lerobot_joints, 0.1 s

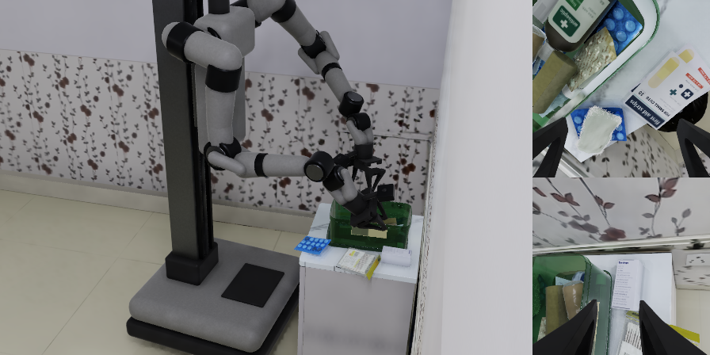R joints 11 3 3 -113 6 60 -23, 565 -135 145, 63 41 -66, 20 -91 -37, 33. L joints -29 43 -59 -105 -39 13 -63, 447 84 123, 5 -15 -99, -82 55 -13, 88. Torso joints 483. Base. Camera 846 -1649 1091, -33 82 -47, 93 38 0
{"right_j1.pos": 11.1, "right_j2.pos": 3.5, "right_j3.pos": 3.2, "right_j4.pos": -112.9, "right_j5.pos": 5.5, "right_j6.pos": 60.3, "right_j7.pos": -22.9, "right_grip.pos": 37, "left_j1.pos": -29.3, "left_j2.pos": 43.3, "left_j3.pos": -59.0, "left_j4.pos": -104.5, "left_j5.pos": -39.1, "left_j6.pos": 13.1, "left_j7.pos": -62.9, "left_grip.pos": 98, "t1.pos": 482.7, "forward.pos": 0.0, "left.pos": 0.0, "turn_left.pos": 0.0}

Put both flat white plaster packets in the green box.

{"right_j1.pos": 11.1, "right_j2.pos": 3.5, "right_j3.pos": 3.2, "right_j4.pos": -112.9, "right_j5.pos": 5.6, "right_j6.pos": 60.3, "right_j7.pos": -22.7, "right_grip.pos": 36, "left_j1.pos": -30.6, "left_j2.pos": 46.4, "left_j3.pos": -60.4, "left_j4.pos": -105.0, "left_j5.pos": -40.7, "left_j6.pos": 5.2, "left_j7.pos": -62.9, "left_grip.pos": 100, "t1.pos": 482.7, "forward.pos": -0.1, "left.pos": 0.0, "turn_left.pos": 0.0}
